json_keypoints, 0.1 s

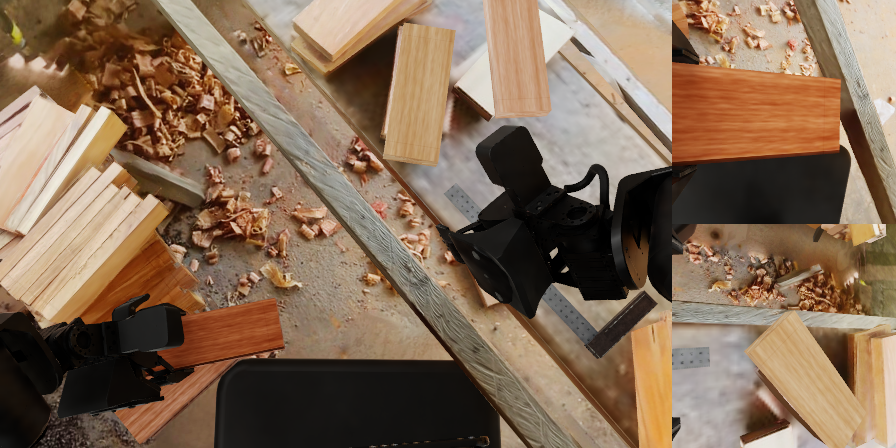R 370 -174 350, 49 30 -82, 53 -85 0, 104. L 250 235 195, 1 -49 -87, -100 -7 2, 74. Camera 191 18 1119, 22 -3 -98, -12 -99 0
{"right": {"points": [310.5, -210.8, 448.1, 336.8, -121.6, 350.0, 402.3, -227.2, 350.4]}, "left": {"points": [248.2, 293.4, 299.5, 202.7, 231.8, 196.0, 296.4, 238.0, 193.6]}}

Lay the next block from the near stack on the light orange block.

{"right": {"points": [277.6, -174.5, 442.7, 282.3, -81.5, 344.6, 370.0, -169.7, 344.1]}, "left": {"points": [300.1, 240.2, 326.9, 265.7, 184.4, 223.0, 318.2, 177.3, 222.9]}}
